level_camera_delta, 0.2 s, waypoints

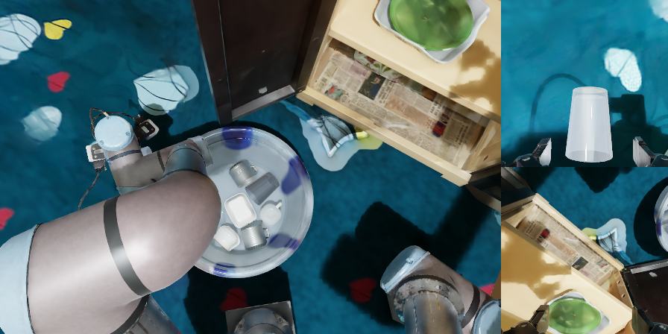R 463 479 237, -10 88 46, -99 -3 -17, 87. L -355 977 281, -20 97 11, -25 -16 95, 87. Camera 1101, 0 97 25, 100 0 0

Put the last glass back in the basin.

R500500500500500500501 L497510502500503500501
